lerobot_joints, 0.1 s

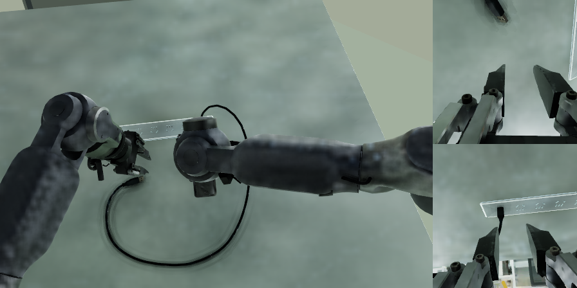R joints 30 77 -74 78 -44 8 -64, 685 38 106, 67 -1 -74, 0 100 -2, 31. L joints 0 -57 18 -77 -155 -10 -85, 632 160 92, 27 -29 -92, 91 -25 34, 30. Camera 94 71 898, 58 -8 -81, -13 -99 0
{"right_j1.pos": 29.8, "right_j2.pos": 77.1, "right_j3.pos": -74.1, "right_j4.pos": 77.6, "right_j5.pos": -44.1, "right_j6.pos": 8.4, "right_j7.pos": -63.5, "right_grip.pos": 35, "left_j1.pos": 0.1, "left_j2.pos": -57.4, "left_j3.pos": 17.6, "left_j4.pos": -76.7, "left_j5.pos": -155.4, "left_j6.pos": -9.8, "left_j7.pos": -84.8, "left_grip.pos": 34}

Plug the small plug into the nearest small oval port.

{"right_j1.pos": 30.1, "right_j2.pos": 76.6, "right_j3.pos": -73.3, "right_j4.pos": 79.3, "right_j5.pos": -43.9, "right_j6.pos": 8.2, "right_j7.pos": -64.2, "right_grip.pos": 37, "left_j1.pos": 0.1, "left_j2.pos": -57.4, "left_j3.pos": 17.6, "left_j4.pos": -76.7, "left_j5.pos": -155.4, "left_j6.pos": -9.8, "left_j7.pos": -84.8, "left_grip.pos": 34}
